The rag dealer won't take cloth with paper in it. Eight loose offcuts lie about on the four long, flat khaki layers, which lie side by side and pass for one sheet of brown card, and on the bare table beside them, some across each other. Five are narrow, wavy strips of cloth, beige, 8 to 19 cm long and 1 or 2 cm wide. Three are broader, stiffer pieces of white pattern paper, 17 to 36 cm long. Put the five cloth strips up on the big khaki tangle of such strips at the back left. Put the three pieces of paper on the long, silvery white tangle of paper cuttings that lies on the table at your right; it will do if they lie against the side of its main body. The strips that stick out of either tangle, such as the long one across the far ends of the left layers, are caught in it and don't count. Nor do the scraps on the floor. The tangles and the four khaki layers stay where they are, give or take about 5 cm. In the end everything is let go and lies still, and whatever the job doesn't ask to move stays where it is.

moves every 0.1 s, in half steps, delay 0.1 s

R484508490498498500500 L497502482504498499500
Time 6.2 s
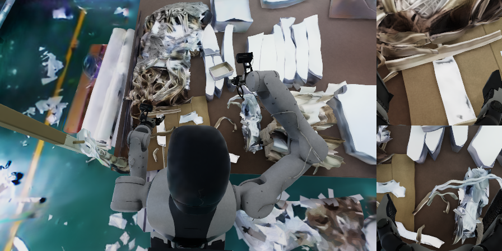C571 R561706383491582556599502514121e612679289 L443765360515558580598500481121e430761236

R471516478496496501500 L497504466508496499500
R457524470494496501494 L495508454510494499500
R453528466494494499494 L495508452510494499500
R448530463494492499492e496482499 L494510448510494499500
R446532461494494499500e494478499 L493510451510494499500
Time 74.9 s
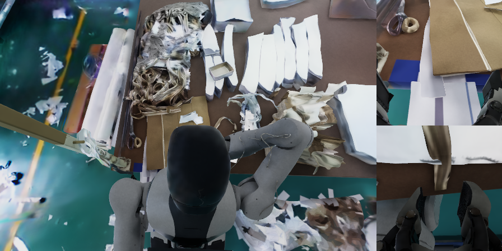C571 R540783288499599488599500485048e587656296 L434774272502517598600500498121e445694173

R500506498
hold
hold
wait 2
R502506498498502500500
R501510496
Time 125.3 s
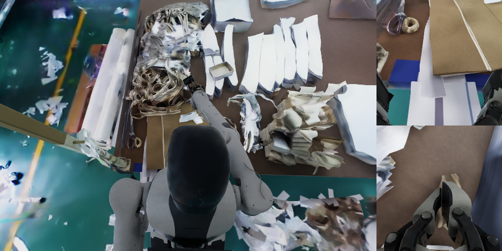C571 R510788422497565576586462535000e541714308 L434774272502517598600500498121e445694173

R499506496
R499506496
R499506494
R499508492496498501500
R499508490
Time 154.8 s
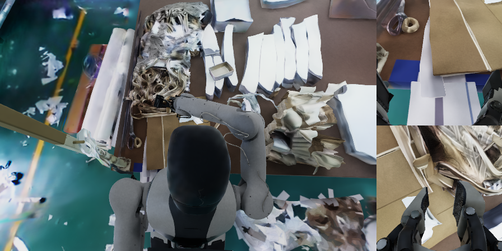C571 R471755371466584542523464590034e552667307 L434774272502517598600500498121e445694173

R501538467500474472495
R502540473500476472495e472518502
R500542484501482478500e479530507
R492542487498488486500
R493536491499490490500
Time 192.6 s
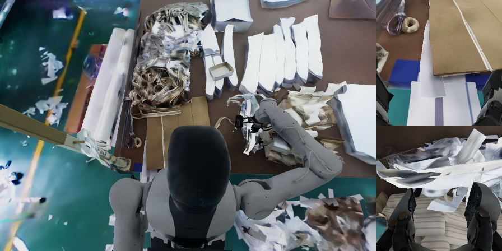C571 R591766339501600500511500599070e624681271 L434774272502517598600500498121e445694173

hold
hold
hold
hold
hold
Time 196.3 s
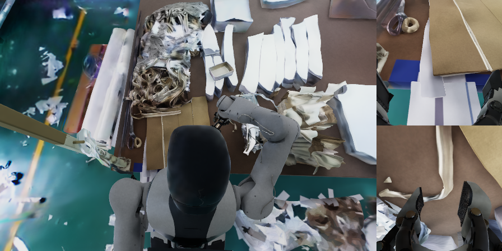C571 R546779351499600500420499560049e581663303 L434774272502517598600500498121e445694173

R492518501500490500500e463494507
R498512500499492496500
R497508505502494498500
R494510503500494500500
R494512503500494500500e479502505
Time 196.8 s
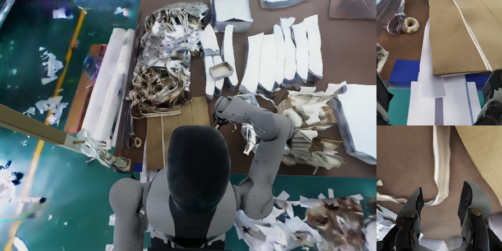C571 R544782352499600500416499554049e575663304 L434774272502517598600500498121e445694173

R494510503500494500500e474498504
R500504500
hold
hold
hold
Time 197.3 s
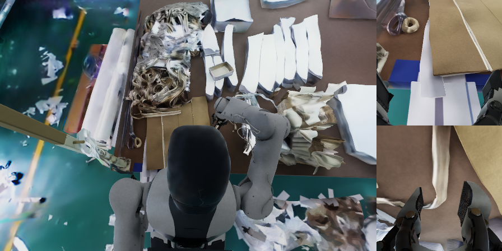C571 R543784352499600500414499552049e572664305 L434774272502517598600500498121e445694173

hold
R500504502
R501510504
R502514502
R502514500500500498500
R502514500
R502514500
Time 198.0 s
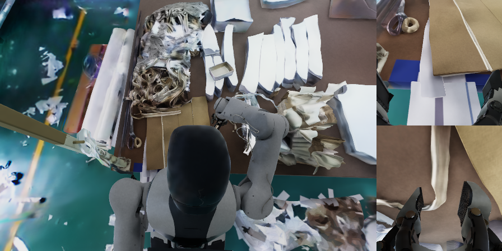C571 R543786352500600501414499551049e572665306 L434774272502517598600500498121e445694173

R502514500e486504504
R502514500e486504504
R502512498
R500514498
R500514498
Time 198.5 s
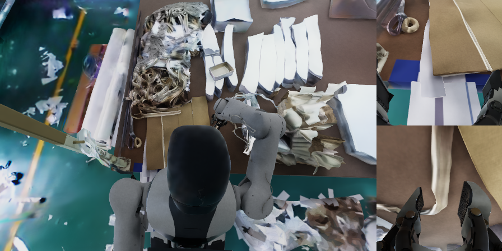C571 R544789353500600501414500551049e570666307 L434774272502517598600500498121e445694173

R500512498
R500508498
R500508498
R500508500
R500508500
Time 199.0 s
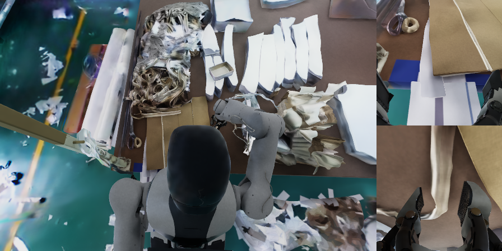C571 R544791352500600501414500551049e570667307 L434774272502517598600500498121e445694173

R500508498
R500508498
R500500500
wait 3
R500500500500500500460
R500498500500500500460
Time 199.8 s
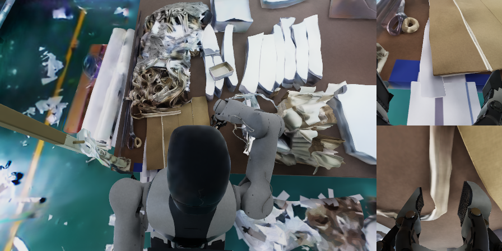C571 R544791353500600500414500551043e570668308 L434774272502517598600500498121e445694173

R500498500500500500464
R500498500500500500484
R500500500500500500485
R500500500500500500486
R500500500500500500486
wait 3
R491472495
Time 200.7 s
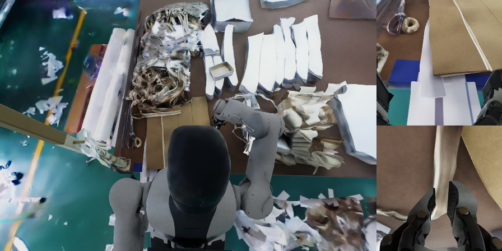C571 R544791353500600501414500551016e570667307 L434774272502517598600500498121e445694173

R485444492
R473410494
R467394495
R462400505503508506490
R464416513503516510490
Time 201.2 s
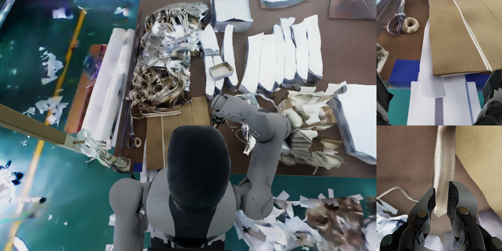C571 R539774351499600500415500553016e569657302 L434774272502517598600500498121e445694173

R466432519502524516490e488462473
R467438525503530520490e489468477
R474444530505532518490
R472446530505534518490
R470448531503534520490
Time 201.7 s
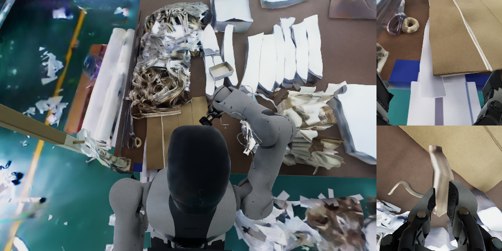C571 R530758355485599503431487572016e568649296 L434774272502517598600500498121e445694173

R468446533503532520490e488480484
R468446533503532520490e482480485
R470446533503532518490
R470448531503534518490
R470450531503534518490
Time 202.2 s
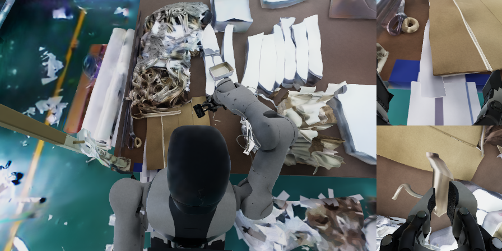C571 R521745362469594511460476588016e566645293 L434774272502517598600500498121e445694173

R467454535503532518490
R465456539503532518490
R464462542505532518490
R462468542505532518490
R460476542503532518490
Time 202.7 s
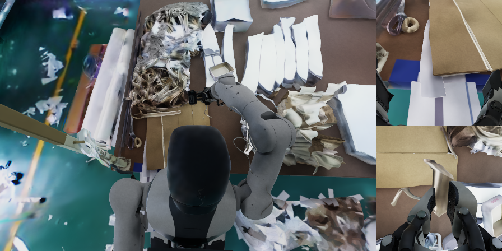C571 R511734371458588524493470595016e563642291 L434774272502517598600500498121e445694173

R458480547501532518490
R458488547501532518490
R456494547503532518490e493520519
R456500545501530518490e493524523
R454500545499530522490
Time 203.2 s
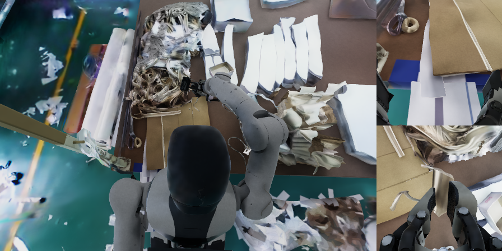C571 R501730384454579539526470592016e558645293 L434774272502517598600500498121e445694173

R455502549501532520490
R452504545501532518490
R452504545501532518490
R454504545501532520490
R454506545501530520490
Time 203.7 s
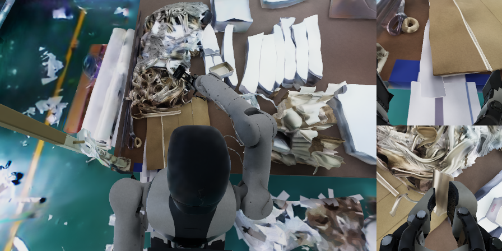C571 R490729397454570555558476578016e554652299 L434774272502517598600500498121e445694173

R452506545499530520490e482548529
R452504545499532520490e480552529
R452504543499532522490
R467506523500518512490
R470508518499514510490
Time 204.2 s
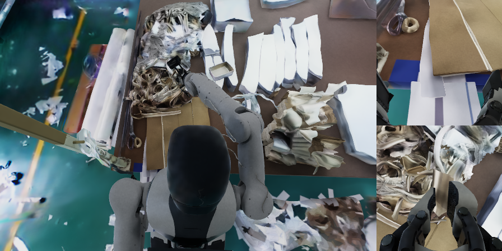C571 R480729408460562568580488559015e548663305 L434774272502517598600500498121e445694173

R474502528500518512490
R472504526500518512490
R478504515499512508490
R481504511499510506490e493532509
R486502512499510506490e496532511
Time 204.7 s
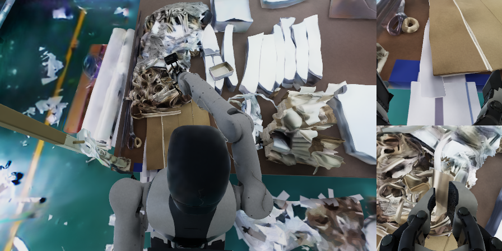C571 R475729414465558573588494547015e542670306 L434774272502517598600500498121e445694173

R485504510499508508490
R492504511501508506490
R489504508499506504490
R489502508499506504490
R489500510501506504490
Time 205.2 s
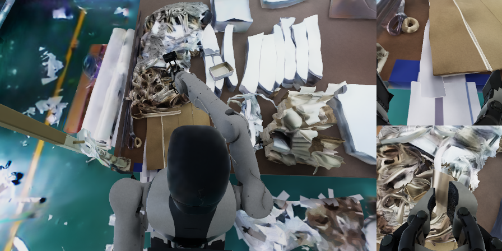C571 R473729417467557576591498541015e540676308 L434774272502517598600500498121e445694173

R491504505499506504490
R494504501
R496502501e505510503
Re507508505
R502504500
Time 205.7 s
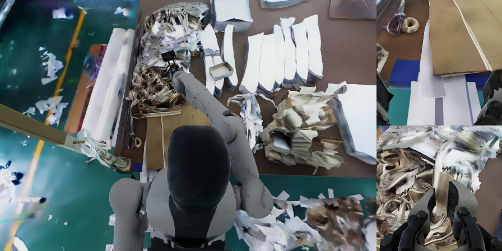C571 R471729418469556577592499539015e537679308 L434774272502517598600500498121e445694173

R504502501
hold
hold
hold
hold
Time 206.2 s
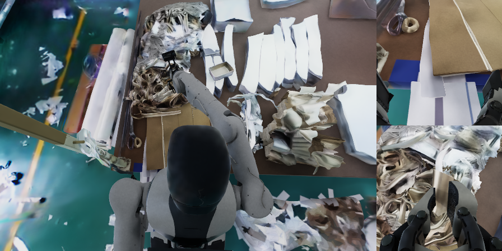C571 R471730418469556576592500538015e538680308 L434774272502517598600500498121e445694173

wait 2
R501518506508508503490
R500538512515514504490
R493560505511514504490
R488560502508512503490
R490542499504506501490
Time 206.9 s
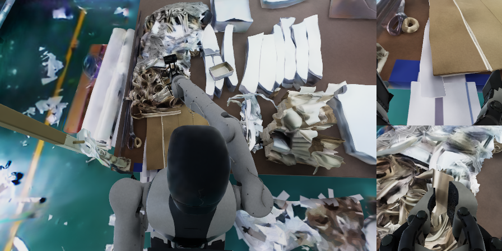C571 R472736421475548584596499529015e536685308 L434774272502517598600500498121e445694173

R491534495
R493528497e500528502
R491528495e500530502
R493524495
R497518496
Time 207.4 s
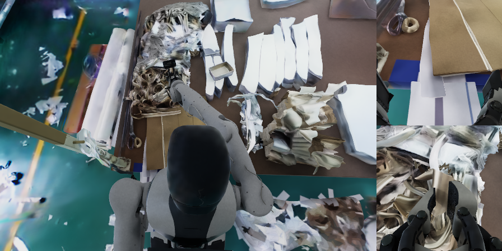C571 R470743421476547585596499528015e534693308 L434774272502517598600500498121e445694173

R498514498
R495516497
R491516495
R489516494
R491514495
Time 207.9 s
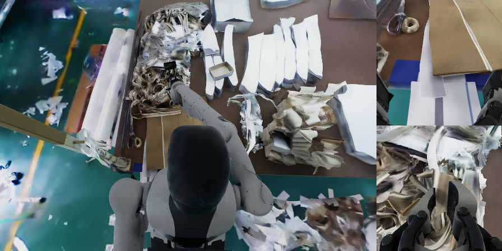C571 R470747421476547585596500527015e534695308 L434774272502517598600500498121e445694173

R493506497
R496502499
R495500497
R495500497
R496500499
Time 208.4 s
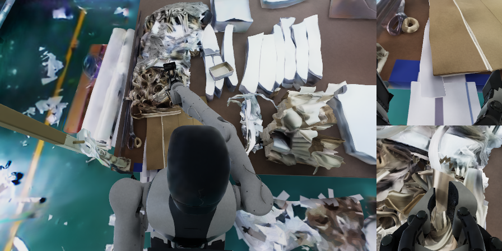C571 R470748420476547585596499527015e533696308 L434774272502517598600500498121e445694173

hold
hold
R496502499
R498500498
hold
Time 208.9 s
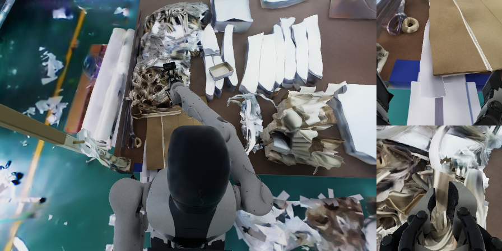C571 R469748420476547585596499527015e533696308 L434774272502517598600500498121e445694173

hold
hold
hold
R498502500
R494506499
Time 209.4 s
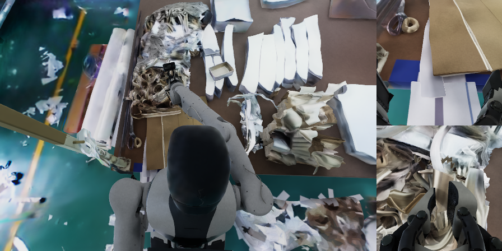C571 R469748420476547585596499528015e533696308 L434774272502517598600500498121e445694173

R489508496
R491508493500500500524
R493506495500500500524
R493504495500500500520
R496500499
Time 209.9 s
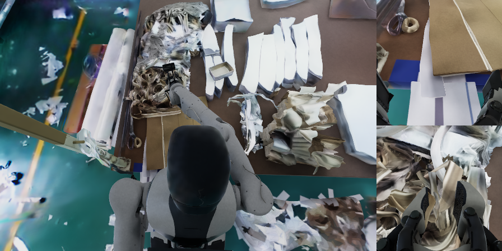C571 R469749420477547585596499527036e532698307 L434774272502517598600500498121e445694173

hold
hold
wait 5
R501492492
R502484486
R507470481
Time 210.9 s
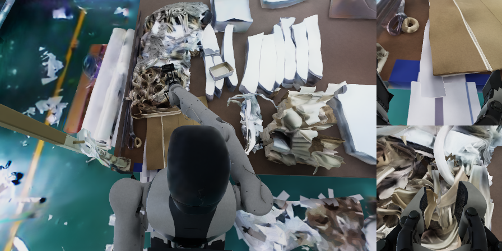C571 R468749418476547585596499527038e533696308 L434774272502517598600500498121e445694173

R511462480
R514444472
R519428467
R531430465e572442508
R539444466e576454505
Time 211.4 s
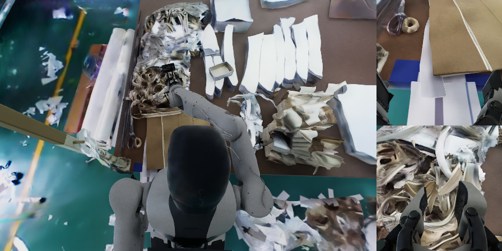C571 R470738411477547585596499527038e544683310 L434774272502517598600500498121e445694173

R548464467
R554470466
R558476465
R558478465
R558480465
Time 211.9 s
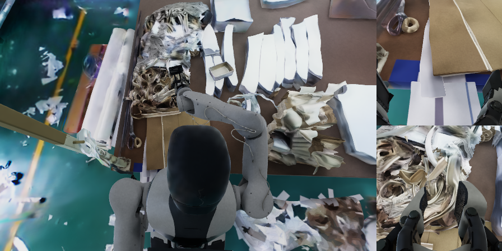C571 R482730401476547585596499527038e560673310 L434774272502517598600500498121e445694173

R556480466
R538484480e532466483
R532486483e524464482
R532484481
R533486479
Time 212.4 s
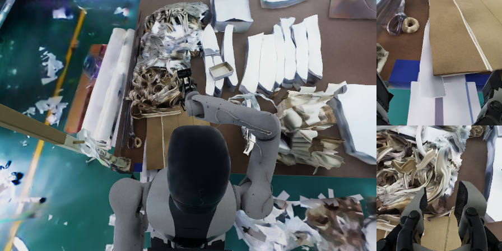C571 R491727394476547585596500527038e571667307 L434774272502517598600500498121e445694173

R527490488
R521492491
R519492491e508474485
R519492491e504470483
R515490494
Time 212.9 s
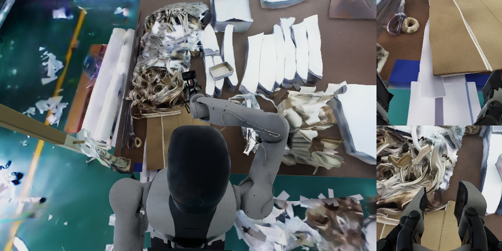C571 R497726391476547585596500527038e576663304 L434774272502517598600500498121e445694173

R511494492
R513494494
R513494494e504480487
R511494494e498478488
R506494497
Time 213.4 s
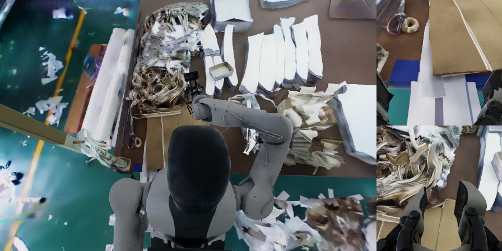C571 R499725389476547585596500527038e577660302 L434774272502517598600500498121e445694173

hold
hold
hold
hold
hold
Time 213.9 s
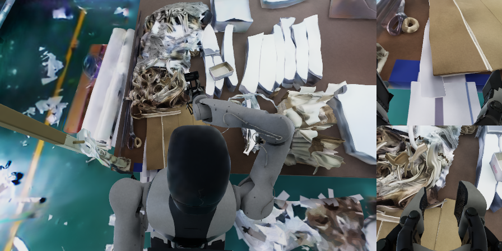C571 R500725389477547585596499527038e577659301 L434774272502517598600500498121e445694173

hold
hold
hold
hold
hold
